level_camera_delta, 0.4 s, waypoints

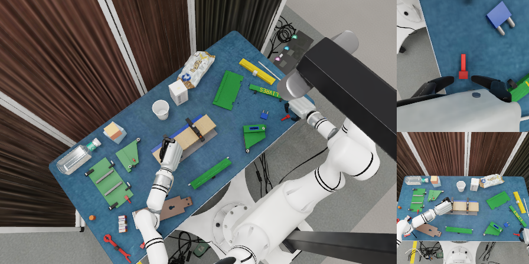R 428 1177 497, -16 98 -8, -47 0 88, 27, tips -10 75 129, -8 125 135, -15 88 81, -33 87 76, -52 92 73. L -145 1072 314, -56 59 58, 66 -10 75, 4, tips -7 84 134, -5 113 140, 6 89 89, 23 90 84, 42 97 82. Camera 1201, 0 94 33, 100 0 0

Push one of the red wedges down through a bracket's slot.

R498520499500500500505t500501500i500500500 L500500500500500500506t500500500i500500500
